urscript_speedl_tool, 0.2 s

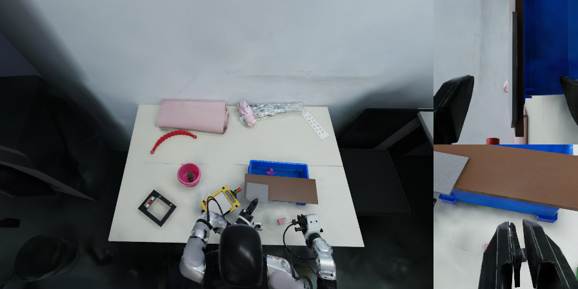R 344 976 169, -13 58 81, 99 1 15, 10. L 168 1052 246, 60 0 80, 0 100 1, 77. Camera 1146, -1 88 47, 100 1 0

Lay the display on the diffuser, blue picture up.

speedl(in_tool([0.000, 0.000, 0.000, 0.00, 0.00, 0.00]), a=5) # right
rq_move(153) # right
speedl(in_tool([0.000, 0.000, 0.000, 0.00, 0.00, 0.00]), a=5) # left
rq_move(140) # left
